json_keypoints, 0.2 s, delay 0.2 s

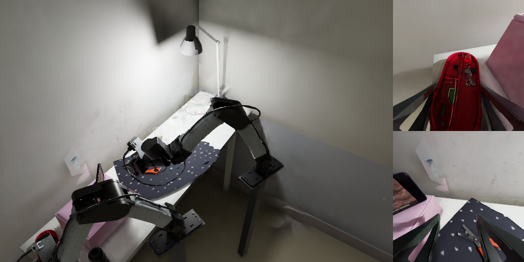R 322 233 120, 77 49 -41, 50 -86 -9, 65. L 206 620 20, 88 8 -48, 9 -100 -2, 77. Camera -451 491 982, 58 -46 -67, -62 -79 0
{"right": {"points": [229.5, 174.3, 169.3, 300.6, 269.4, 123.6, 343.0, 196.5, 116.2]}, "left": {"points": [101.4, 609.5, 77.6, 210.6, 571.1, 19.7, 202.2, 668.0, 21.2]}}

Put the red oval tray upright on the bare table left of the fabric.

{"right": {"points": [229.5, 174.3, 169.3, 300.8, 269.2, 123.6, 342.9, 196.7, 116.2]}, "left": {"points": [100.8, 603.2, 70.4, 209.9, 566.4, 13.7, 202.0, 657.2, 12.8]}}
